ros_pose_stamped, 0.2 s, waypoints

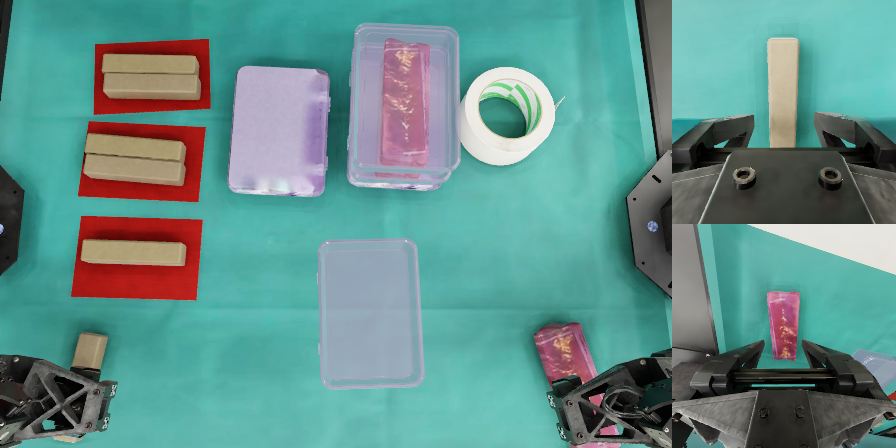R -184 -289 57, 0 0 -100, -25 97 0, 64. L -181 284 52, -1 0 -100, 16 99 0, 49. Camera -134 10 680, 21 -3 -98, 0 -100 3
right_pose: {position: {x: -0.1836, y: -0.2894, z: 0.0569}, orientation: {x: 0.125, y: -0.992, z: 0.001, w: 0.001}}
right_gripper: {position: 0.0643}
left_pose: {position: {x: -0.1812, y: 0.2844, z: 0.0515}, orientation: {x: -0.078, y: -0.997, z: 0.000, w: 0.005}}
left_gripper: {position: 0.0489}

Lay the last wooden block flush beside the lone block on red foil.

right_pose: {position: {x: -0.1845, y: -0.2887, z: 0.0569}, orientation: {x: 0.127, y: -0.992, z: 0.001, w: 0.000}}
right_gripper: {position: 0.0648}
left_pose: {position: {x: -0.1807, y: 0.2846, z: 0.0297}, orientation: {x: -0.076, y: -0.997, z: -0.003, w: 0.001}}
left_gripper: {position: 0.0496}
